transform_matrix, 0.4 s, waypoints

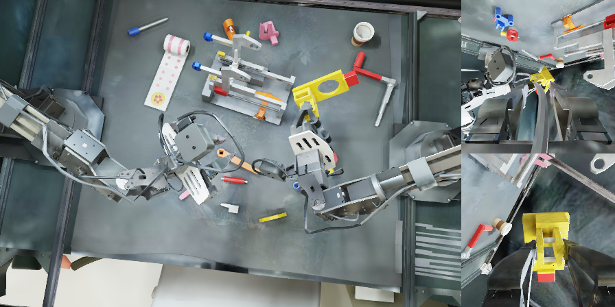R 49 -127 195, 92 10 -38, 27 54 80, 26. L -61 40 241, 46 -71 -53, 81 58 -8, 26. Camera -196 22 919, 19 1 -98, 9 -100 1
right matrix: -0.280 0.267 0.922 0.049 0.835 0.541 0.097 -0.127 -0.473 0.797 -0.375 0.195; gripper: 0.026
left matrix: -0.364 0.808 0.464 -0.061 0.393 0.584 -0.710 0.040 -0.844 -0.076 -0.530 0.241; gripper: 0.026

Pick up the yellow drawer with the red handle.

right matrix: -0.361 -0.037 0.932 0.015 0.667 0.688 0.285 -0.108 -0.652 0.724 -0.224 0.201; gripper: 0.000
left matrix: -0.359 0.811 0.461 -0.061 0.382 0.579 -0.720 0.039 -0.851 -0.082 -0.518 0.247; gripper: 0.024
